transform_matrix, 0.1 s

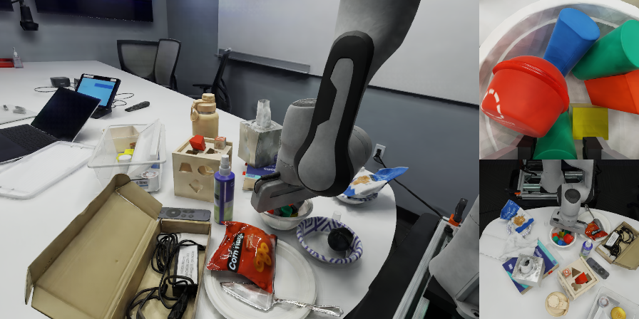R 367 90 54, 5 -4 -100, -31 -95 2, 36. Camera 81 568 459, 62 -64 -44, -70 -71 6
matrix: 0.950 -0.308 0.053 0.367 -0.307 -0.951 -0.036 0.090 0.062 0.018 -0.998 0.054; gripper: 0.036

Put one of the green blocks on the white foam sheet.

matrix: 0.947 -0.316 0.053 0.366 -0.314 -0.949 -0.036 0.091 0.062 0.018 -0.998 0.056; gripper: 0.031
